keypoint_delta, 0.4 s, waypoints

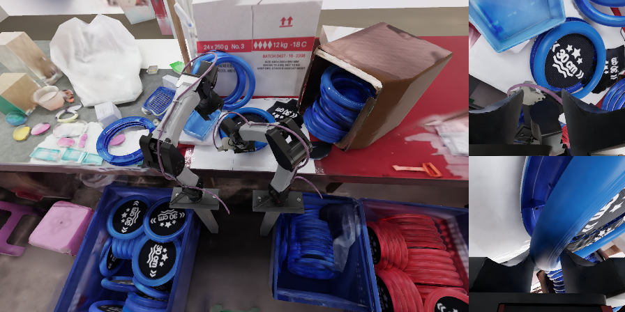R 62 814 556, 19 89 40, -6 -40 91, 35. L -114 620 598, -5 86 51, 74 -30 60, 57. Camera 866, -3 85 52, 100 4 0

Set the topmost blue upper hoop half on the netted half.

R490507505496487533500515469 L500500500497502497503499502
